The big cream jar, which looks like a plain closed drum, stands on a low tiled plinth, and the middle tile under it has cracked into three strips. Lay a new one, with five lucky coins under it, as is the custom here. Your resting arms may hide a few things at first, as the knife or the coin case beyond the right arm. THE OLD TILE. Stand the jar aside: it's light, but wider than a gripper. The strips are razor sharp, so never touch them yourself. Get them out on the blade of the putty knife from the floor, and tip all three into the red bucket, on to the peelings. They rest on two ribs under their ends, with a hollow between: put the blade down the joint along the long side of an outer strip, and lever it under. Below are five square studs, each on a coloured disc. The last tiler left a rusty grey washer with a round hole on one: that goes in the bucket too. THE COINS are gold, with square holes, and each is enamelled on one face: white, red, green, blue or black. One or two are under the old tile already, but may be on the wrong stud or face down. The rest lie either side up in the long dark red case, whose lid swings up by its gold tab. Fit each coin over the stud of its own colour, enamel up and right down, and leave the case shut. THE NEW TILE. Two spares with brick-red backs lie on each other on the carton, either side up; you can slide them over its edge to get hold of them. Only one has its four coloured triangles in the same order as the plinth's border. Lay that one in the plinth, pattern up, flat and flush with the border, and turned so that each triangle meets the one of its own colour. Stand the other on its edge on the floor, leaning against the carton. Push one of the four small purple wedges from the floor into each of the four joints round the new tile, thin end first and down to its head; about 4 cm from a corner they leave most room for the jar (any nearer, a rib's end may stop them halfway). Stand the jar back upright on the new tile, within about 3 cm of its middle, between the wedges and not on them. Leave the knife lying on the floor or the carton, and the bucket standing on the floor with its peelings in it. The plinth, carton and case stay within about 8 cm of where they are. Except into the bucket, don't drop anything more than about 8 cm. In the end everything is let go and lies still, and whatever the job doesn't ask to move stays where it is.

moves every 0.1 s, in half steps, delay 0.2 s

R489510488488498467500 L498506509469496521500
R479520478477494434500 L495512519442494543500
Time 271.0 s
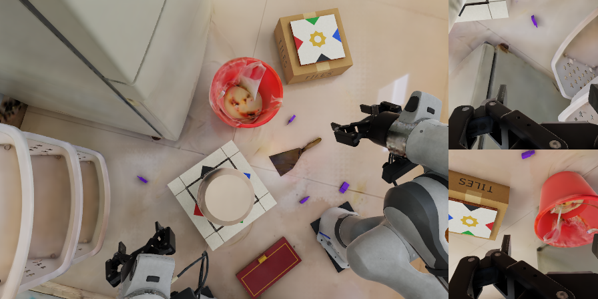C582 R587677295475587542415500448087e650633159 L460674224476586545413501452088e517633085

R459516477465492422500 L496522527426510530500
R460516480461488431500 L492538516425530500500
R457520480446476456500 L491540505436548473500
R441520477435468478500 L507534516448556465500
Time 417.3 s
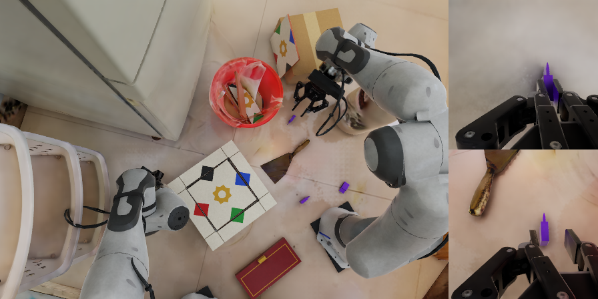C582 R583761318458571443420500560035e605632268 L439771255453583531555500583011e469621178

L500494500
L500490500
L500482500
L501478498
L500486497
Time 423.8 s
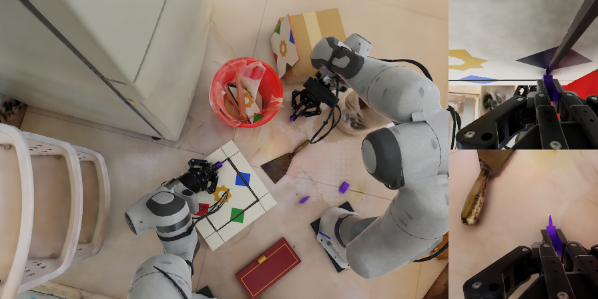C582 R580766314456571445422500562010e603632268 L509745268568554549442500581011e484614170

L499506502
L499506502
L499506502
L499506502
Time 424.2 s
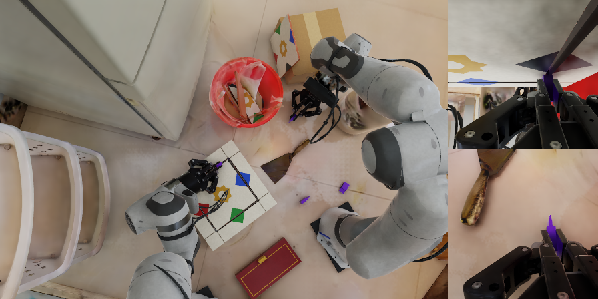C582 R580766314456571445422500562010e603632268 L509745268569554549442500581011e483615170

L499506502
L499506502
L499506502
L499506502
L499506502
L499506502
L499506502
L499506502
L499506502
L499506502
R500482500 L499504502499500502514
R500464500 L499500502499500502514
R490438468510484513490 L499494502499500502514
R478430435521470525490 L504482498
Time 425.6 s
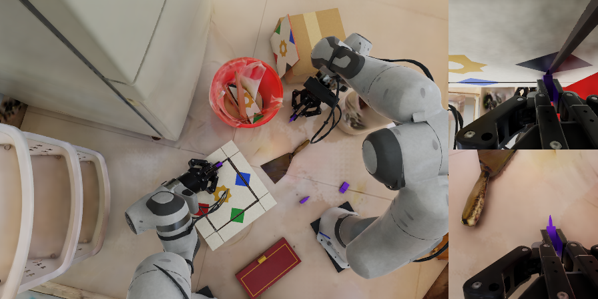C582 R579764314456571445421500562010e604630266 L509745268568554549442500581015e484614170

R468434404532460534490 L504454495
R464442395538454539490 L504434493
R460450392538454539490 L486418476478494495500
R457452398538454539490 L469418459457486493500
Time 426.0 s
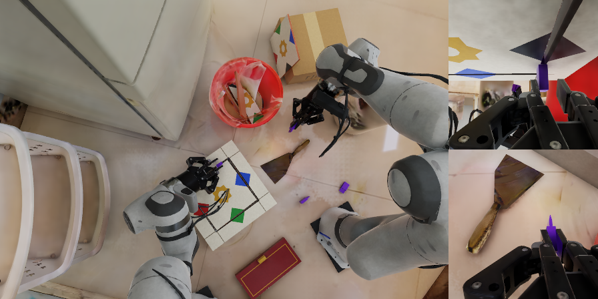C582 R573748296455571446411468532010e610617247 L509737269568554549442499581025e485612164

R444454402538454539490 L451430447449478496500
R464476447522474523490 L466462456463480498500
R458480447523474522490 L467478452462478499500
R476490470516480518490 L473484467468480497500
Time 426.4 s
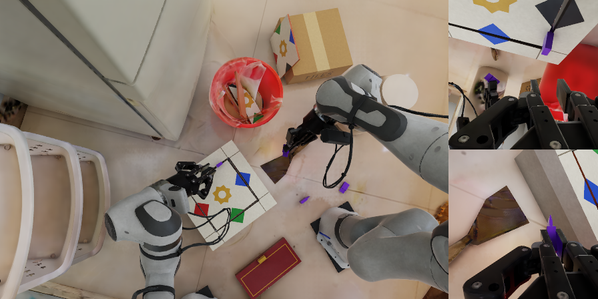C582 R564739279453572449417444497010e618609228 L501725262564565541432523570025e487608149

R447480441523476522490 L453468453463472504500
R467488470519482518490 L471484460473474501500
R445484447523476522490 L458480450466470506500
R467490470517480517490 L474486466475474502500
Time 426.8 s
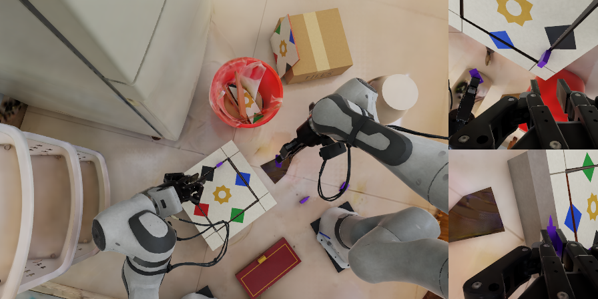C582 R557735269451572451430434473010e622607219 L493721255557574536421538548025e489607139

R441486449525476523490 L445480447467466509500
R423482439539460535490 L429480429456446510500
R401482416545454540490 L406474412449446518500
R401484419546452538490 L411470413455452517500
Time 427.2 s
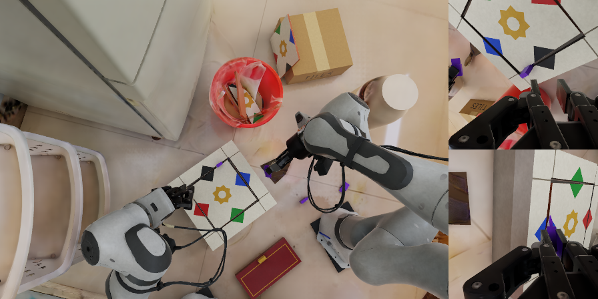C582 R546732259449572453451431447010e626607211 L483718246546584531411543515025e494608129

R405488427546450538490 L406478420458460517500
R406490428548450537490 L403480423459466518500
R423494424548448537490 L446486456475482511500
R443496422546446538490 L489494488493496502500
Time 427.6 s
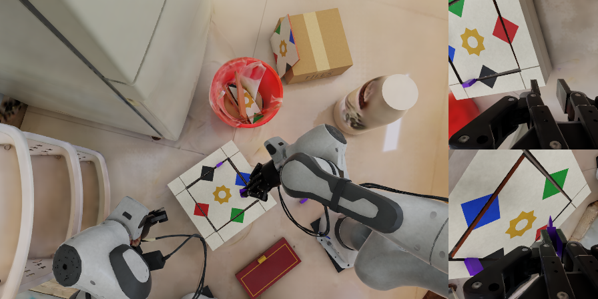C582 R525728241445572458498448414010e629608206 L462713229526596514409529471025e502610122

R471504422545446537490 L510506500
R489510419546446535490 L503504497
R500536443531466523490
R499562470515484513490
